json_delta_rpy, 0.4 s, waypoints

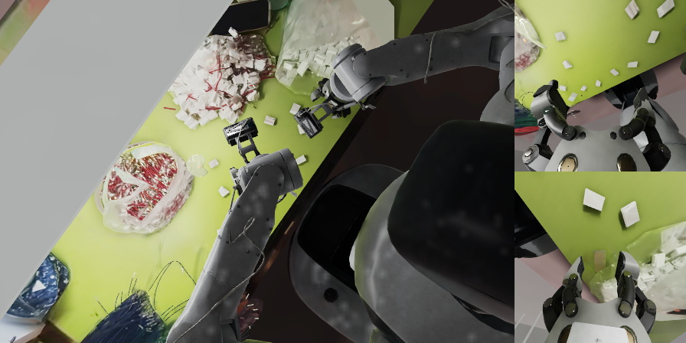R 282 -213 30, 6 13 -99, 94 -35 1, 60. L 330 25 140, 12 -8 -99, -57 -82 0, 121. Camera 296 98 1210, 4 -6 -100, -84 -54 0

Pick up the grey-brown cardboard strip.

{"right": {"position": {"x": -1.1, "y": -0.6, "z": -17.7}, "rotation": {"roll": 0.2, "pitch": 0.1, "yaw": -0.1}, "grip": 0.32}, "left": {"position": {"x": 0.0, "y": -0.1, "z": 0.1}}}
